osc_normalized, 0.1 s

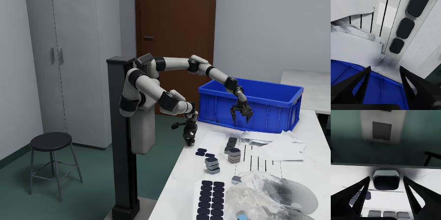R 292 68 18, 0 0 -100, -12 99 0, 82. L 552 214 121, 0 0 -100, -94 -35 0, 71. Base. Camera 746 -1684 871, -31 89 -34, 95 33 0

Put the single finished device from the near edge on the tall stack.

[0.000, 0.000, 0.000, 0.000, 0.000, 0.000, -0.77, 0.000, 0.000, 0.000, 0.000, 0.000, 0.000, -0.60, 0.000, 0.000, 0.000]
